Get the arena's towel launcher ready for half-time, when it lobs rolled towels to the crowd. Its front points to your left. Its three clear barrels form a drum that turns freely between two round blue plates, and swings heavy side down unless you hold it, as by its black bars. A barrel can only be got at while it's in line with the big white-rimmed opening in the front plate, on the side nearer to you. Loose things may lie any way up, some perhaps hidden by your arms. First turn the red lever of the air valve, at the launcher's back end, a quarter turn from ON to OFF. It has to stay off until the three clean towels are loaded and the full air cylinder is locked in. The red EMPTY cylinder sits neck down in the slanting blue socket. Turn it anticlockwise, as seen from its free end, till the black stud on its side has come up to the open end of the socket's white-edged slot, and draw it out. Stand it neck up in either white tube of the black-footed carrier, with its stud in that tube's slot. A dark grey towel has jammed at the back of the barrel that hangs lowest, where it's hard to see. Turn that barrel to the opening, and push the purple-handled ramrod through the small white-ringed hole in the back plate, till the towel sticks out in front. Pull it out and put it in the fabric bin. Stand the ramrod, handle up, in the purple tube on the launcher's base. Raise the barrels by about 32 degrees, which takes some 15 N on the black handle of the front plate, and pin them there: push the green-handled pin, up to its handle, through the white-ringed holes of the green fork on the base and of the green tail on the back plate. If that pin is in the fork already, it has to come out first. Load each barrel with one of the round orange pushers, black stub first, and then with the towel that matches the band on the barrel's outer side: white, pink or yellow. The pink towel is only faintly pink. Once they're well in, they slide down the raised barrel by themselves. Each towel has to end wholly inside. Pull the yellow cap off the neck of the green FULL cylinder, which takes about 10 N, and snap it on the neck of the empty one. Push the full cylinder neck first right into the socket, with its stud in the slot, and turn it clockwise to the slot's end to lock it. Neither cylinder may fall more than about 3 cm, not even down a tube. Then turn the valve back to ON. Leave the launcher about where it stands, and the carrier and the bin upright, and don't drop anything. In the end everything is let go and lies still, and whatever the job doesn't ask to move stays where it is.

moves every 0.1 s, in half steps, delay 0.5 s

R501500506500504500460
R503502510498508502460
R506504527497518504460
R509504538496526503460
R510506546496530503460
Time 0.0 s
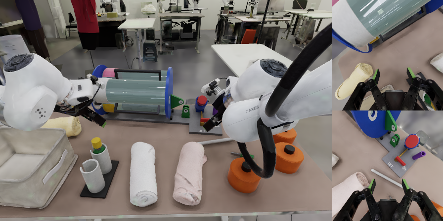C535 R547617388481586548579484560086e594507266 L434612390518586548584512447086e387505265

R510506546496532503460
R512506548496532503460
R512506548494534503468
R510506548493534505478
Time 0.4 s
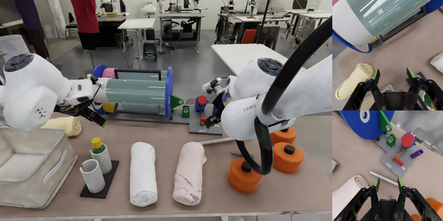C535 R548618392483586548585487552057e592507268 L434612390518586548584512447086e387505265

R510506548495532505488
R510506548496532503500
R512506548496534503500
R510506546496532503500
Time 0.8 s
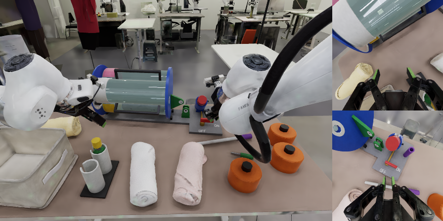C535 R551619401492587548595492530017e589508277 L434612390518586548584512447086e387505265

R510510544496530503500
R507524535498520502500
R504530527498512502500
R502526512500506502500
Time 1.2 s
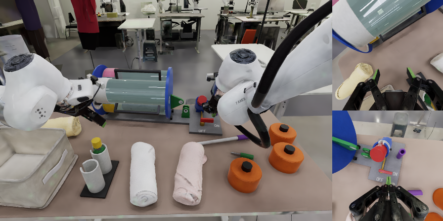C535 R553621411500589545600497506000e589510287 L434612390518586548584512447086e387505265

R501516508
R499516504
R499522504
R501516506
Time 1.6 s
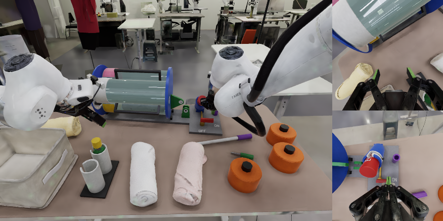C535 R555625418506591542599500487000e590512296 L434612390518586548584512447086e387505265

R499512506
R499508504
R499510504
R501510504
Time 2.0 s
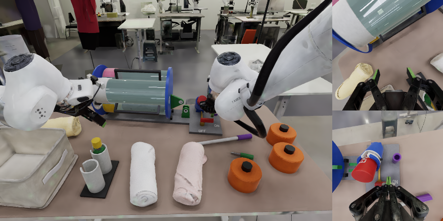C535 R555629420506591541599500486000e590514300 L434612390518586548584512447086e387505265

R499510504
R499504504
hold
hold
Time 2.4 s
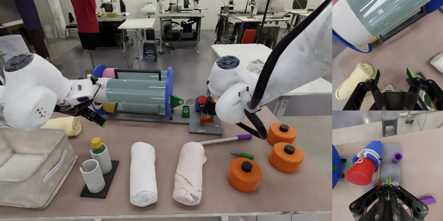C535 R555632420506591541599500486000e591515302 L434612390518586548584512447086e387505265

hold
hold
R499500496
R497500490
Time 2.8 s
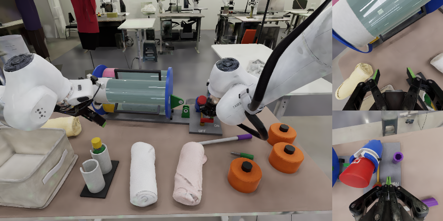C535 R555634420506591542599500486000e591516303 L434612390518586548584512447086e387505265

R495500475
R493500465
R488502456
R486502456
R492502471
R489502476
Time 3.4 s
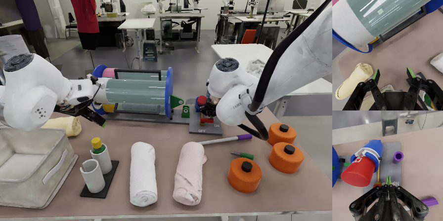C535 R555633420506591542599500486000e590515302 L434612390518586548584512447086e387505265

R485502480
R481502475
R488500482
R491500491
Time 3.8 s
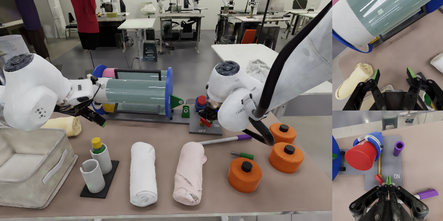C535 R553633412506591542599500486000e590513298 L434612390518586548584512447086e387505265

R489500492
R485500490
R485500490
R491500493
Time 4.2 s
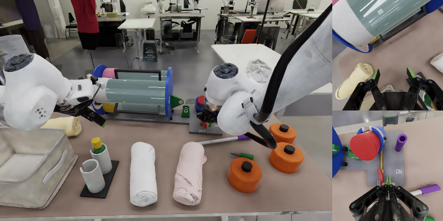C535 R550634408506591542599500486000e589512295 L434612390518586548584512447086e387505265

R491500495
R490500497
R490500497
R490500497
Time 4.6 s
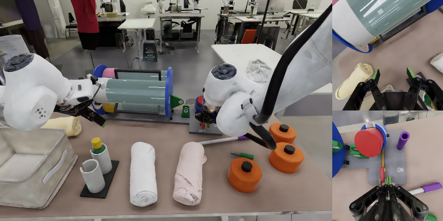C535 R548634407506591542599500486000e588512295 L434612390518586548584512447086e387505265

R490500497
R490500497
R490500499
R490500499
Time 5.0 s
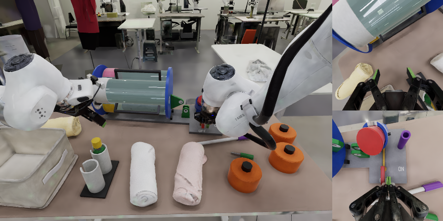C535 R548634406506591542599500485000e588512294 L434612390518586548584512447086e387505265

R490500499
R490500499
R490500499
R490500499
R490500499
R490500499
R490500499
R492492497
R495484495
R501464492
R507452493502502502500
R510452497505510505540
R509460505507514507540
R500466518513520512540
R495468525516524516540
R494472527518526515540
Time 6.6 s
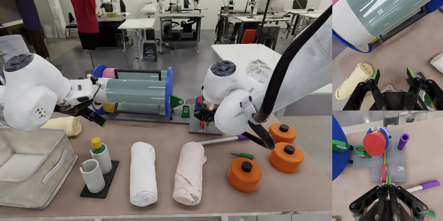C535 R547629406506590543599501485000e588511291 L434612390518586548584512447086e387505265

R494472527518526515533
R494470529518526515523
R494472529518526515514
R494472529518526515500
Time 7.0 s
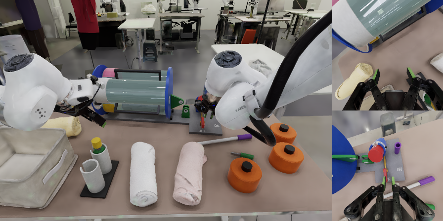C535 R547620408505587549596510473027e588509285 L434612390518586548584512447086e387505265

R492470529518526515500
R494472527516524512500
R495476525515522512500
R498484518511516508500
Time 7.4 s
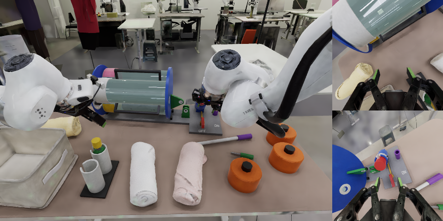C535 R545613414505581559587525457063e588509285 L434612390518586548584512447086e387505265

R500490512508510503500
R503496506
R503500504
R504502503
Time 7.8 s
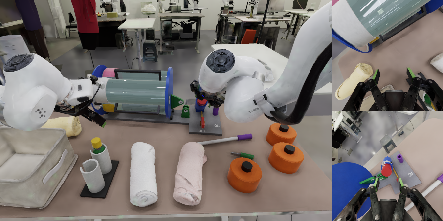C535 R543607419508573567574541446065e588510286 L434612390518586548584512447086e387505265

R504500503
R504500501
R504502501
R504502501
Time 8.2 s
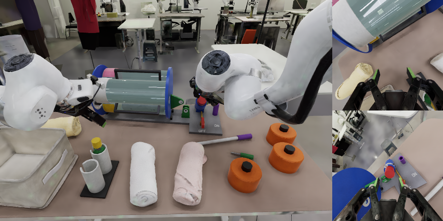C535 R542605421510570570569546444065e588510287 L434612390518586548584512447086e387505265

hold
hold
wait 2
R501504504
R503508508
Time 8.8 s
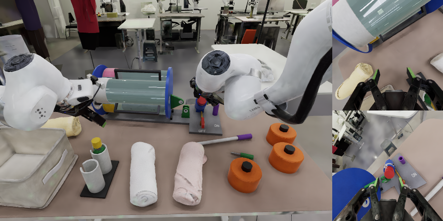C535 R543605421511571570569545444065e588510288 L434612390518586548584512447086e387505265

R504518519
R504524527500500502500
R504526529
R505520525
R502514518
R501508510
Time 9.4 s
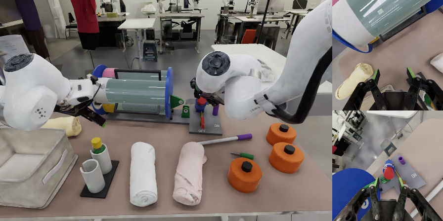C535 R543606422511571570569545444065e588510289 L434612390518586548584512447086e387505265

R501508508
R501508508
R500510512
R500510514
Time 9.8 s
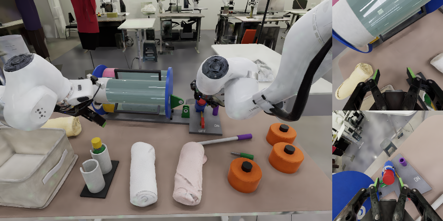C535 R544611427510571570569545444065e589512296 L434612390518586548584512447086e387505265

R501506508
R501504506
R499504506
R499504504500500500460
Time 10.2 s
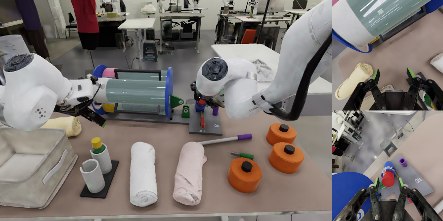C535 R544613429510571570569545444065e589513298 L434612390518586548584512447086e387505265

R500502502500500500460
R500498500500500500460
R500498500500500500460
R500500500500500500460
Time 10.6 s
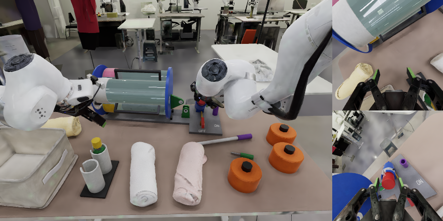C535 R545615430510571570569545444065e589514300 L434612390518586548584512447086e387505265

R500500500500500500460
R500500500500500500460
hold
hold
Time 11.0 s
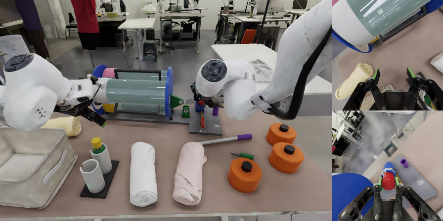C535 R544615431510571570569545444043e589514301 L434612390518586548584512447086e387505265

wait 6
R500500500499494496490
R500500500497490492490
R500500500497478479490
R500500500496468469490
R500500500495464463490
R500500500493460461490
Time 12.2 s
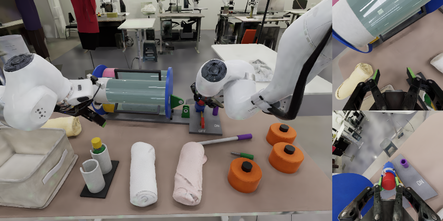C535 R545615431510571570570545444043e589514301 L434612390518586548584512447086e387505265

R500500500493460459490
R502500500493460459490
R502500500493460459490
R502502500493462461490
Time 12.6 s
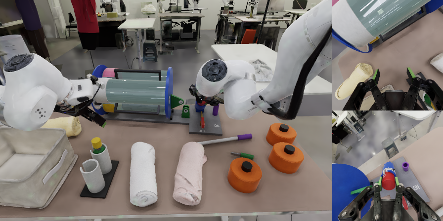C535 R544615431510571570586529458043e589514301 L434612390518586548584512447086e387505265

R502502500493462461490
R502502500493460459490
R504502501495462463490
R504502501495466465490
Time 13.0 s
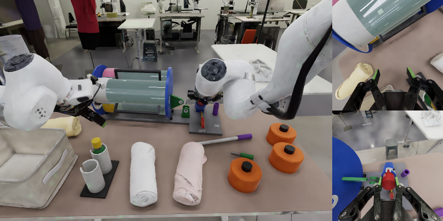C535 R544615431510571570599499487043e589514301 L434612390518586548584512447086e387505265

R504502501497476475490
R504502501498488486490
R504502501499494492490
R504502501
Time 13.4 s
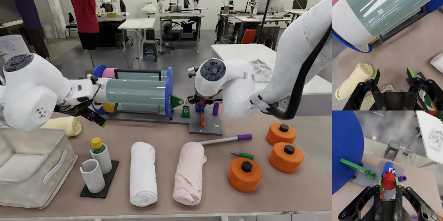C535 R544615431510571570593469518043e589514301 L434612390518586548584512447086e387505265

R504500499
R504498497
R503492492
R502488486
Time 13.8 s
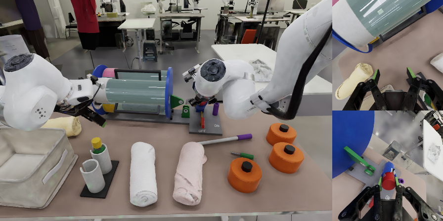C535 R544615431510571570584456533043e589514301 L434612390518586548584512447086e387505265

R502486484
R502488486
R501492490
R501494492
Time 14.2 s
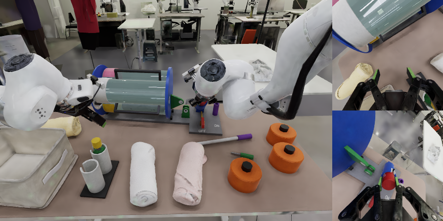C535 R544615431510571570583456533043e589514300 L434612390518586548584512447086e387505265

R503496496
hold
hold
hold
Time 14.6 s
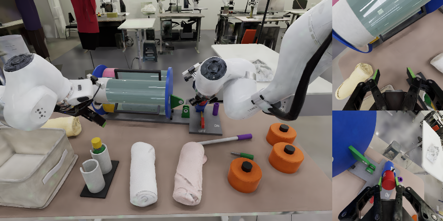C535 R544612428510571570583455533043e589513297 L434612390518586548584512447086e387505265

R503496496 L500486500
R501492492 L500474500
R501478478 L502448498498502498460
R498468467 L504434497497502494460
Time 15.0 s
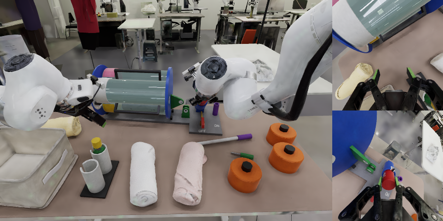C535 R544612427510571570583455533043e588513296 L434612390518586548584512447086e387505264

R499474476 L504454497497502496460
R498468469 L513466496491506489461
R495454459 L523464497489508478471
R492442440 L527454498488510472481
R488450436 L523464493487510474491
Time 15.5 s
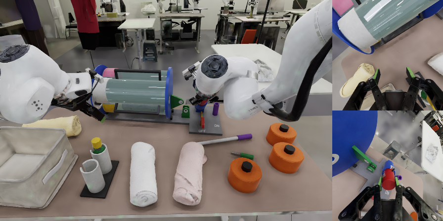C535 R544609425510571570583455533043e588511293 L435604391519586548584511447078e385506261

R490470452 L521478495491510479500
R490466456497500504490 L521476497491508481500
R487462448 L521474495489508478500
R487462444496500503490 L523472495491510479500
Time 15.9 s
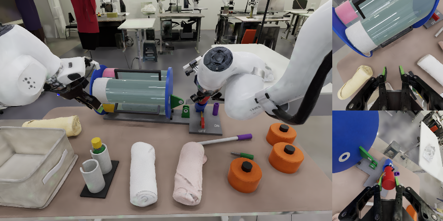C535 R543601417511571570583455533043e587509282 L438595390531586542582498443039e380506259

R486452454491502509490 L520474499491510477500
R482444469486500514490 L523474495489508476500
R479442475486498512490 L521474497489508478500
R479442479484500514490 L518474498491508481500
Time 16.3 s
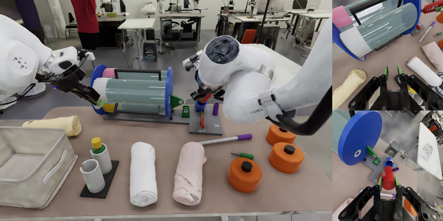C535 R541593406510571569584456533043e587507267 L442589389546582533577481440034e374507261

R478438485481500518490 L522476499491508479500
R477428489479500517490 L522474499491508479500
R485458492488500511490 L512486502496506487500
R483460492488498511490 L512484502496506487500
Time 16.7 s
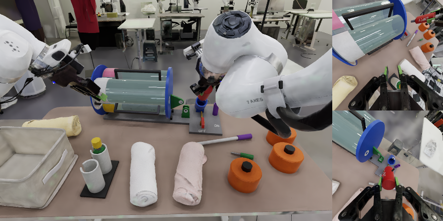C535 R539582398506576564587464535043e591508257 L447584388561575524569464437034e370507264

R481450491486500516490 L519480496490506483500
R477424489481500520490 L520472499489508478500
R485454494489500509490 L512484502496506487500
R481464493488498515490 L516480500492508483500
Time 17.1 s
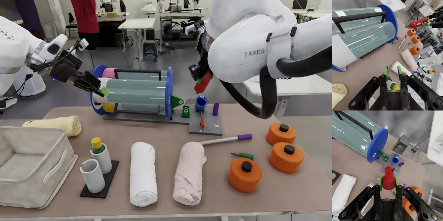C535 R535570394497584555590479537043e595508255 L451579388572567516560451437034e369508267

R471450490482498526490 L527468496488510472500
R470446486485496536490 L530458500486512466500
R476474487491494535490 L530462500486512468500
R473508488497494538490 L531460498486512470500
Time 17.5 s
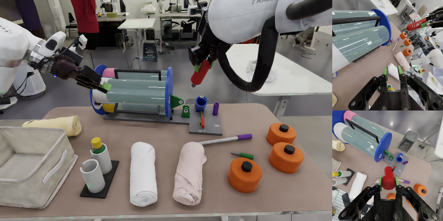C535 R532559392488588546592492538043e597508257 L454574387580559509551441437034e369507271

R474504486497494540490 L528460500486512468500
R476500487499494540490 L531460498486512468500
R475502489499496538490 L528462500484512468500
R473504488499496538490 L526462500486510470500
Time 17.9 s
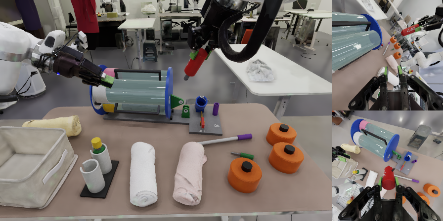C535 R527550389470588537591514540043e598508258 L459568386590543498533427440034e371507276

R474502486499494540490 L524466499488510472500
R475502489499494540490 L516478500493506481500
R477502489499496540490 L510486503495504489500
R475500489499496540490 L504490501
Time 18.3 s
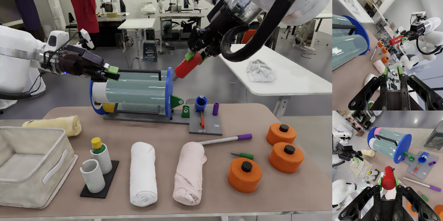C535 R522551386445577533581540542043e604509255 L465559385597520486510415447034e377507283

R476500487499494540490 L500496500
R476500487499494538490
R475500489499496538490
R477500489499496538490
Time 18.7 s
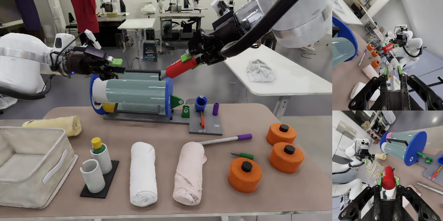C535 R517552383424559529565562543043e611510255 L470553384598502480492411454034e386507289

R483502492498496532490
R487500494499496524490
R486498496499498520490
R484500496499498522490
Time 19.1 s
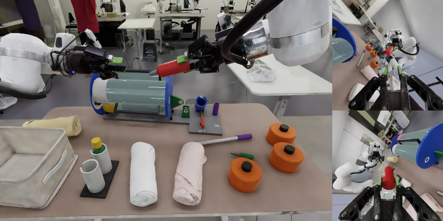C535 R512552380410535525543579544043e617511258 L470552384598500479491411455034e387507290

R485502494499498522490
R488502496500498518490
R490500499500498512490
R494500501499498506490
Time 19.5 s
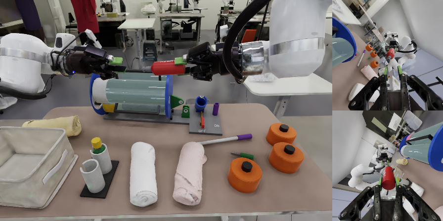C535 R509552378404515522524587544043e620512262 L470553384598500479491411455034e387507290

R496500501
hold
hold
hold
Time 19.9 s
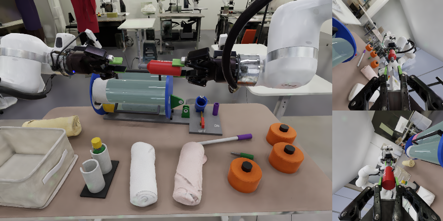C535 R507553377402502521511589543043e621512265 L470553384598500479491411455034e387507290

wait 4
L506500499
L514498498
L533498494502500502500
L545498492
